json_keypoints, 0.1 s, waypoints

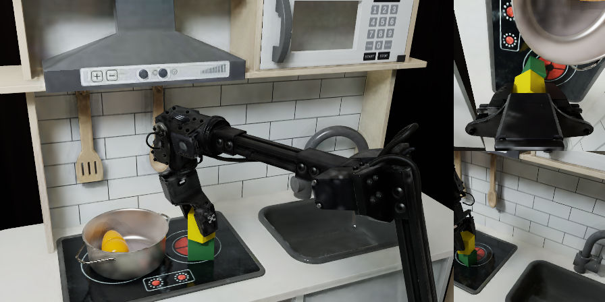R 352 111 69, 1 -26 -97, 99 10 -1, 40. Camera -193 332 420, 84 -40 -38, -42 -91 3
{"arm": {"points": [350.0, 141.8, 184.6, 322.0, 107.8, 69.0, 381.4, 113.8, 68.3]}}

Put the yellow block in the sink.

{"arm": {"points": [349.8, 141.8, 184.6, 341.6, 109.9, 68.8, 361.5, 111.9, 68.5]}}
